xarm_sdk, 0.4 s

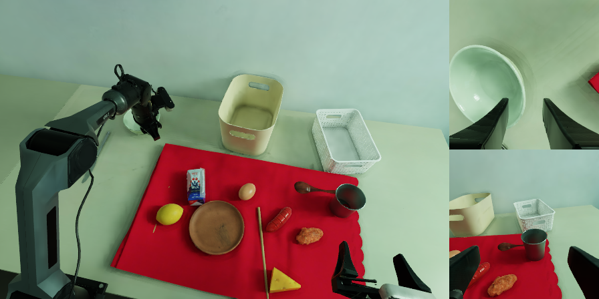R 180 -298 186, 99 1 -17, -1 -99 -11, 100. L 514 306 69, 27 19 -94, -69 -65 -33, 39. Camera 5 -45 694, 59 11 -80, 18 -98 0
right.set_servo_cartesian([180.4, -297.5, 186.4, -146.4, -78.2, -33.5])
right.set_gripper_position(850)
left.set_servo_cartesian([513.9, 306.5, 68.7, -160.8, -2.4, -47.4])
left.set_gripper_position(335)

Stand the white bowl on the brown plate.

left.set_servo_cartesian([520.4, 312.5, 50.4, -160.4, -2.3, -47.4])
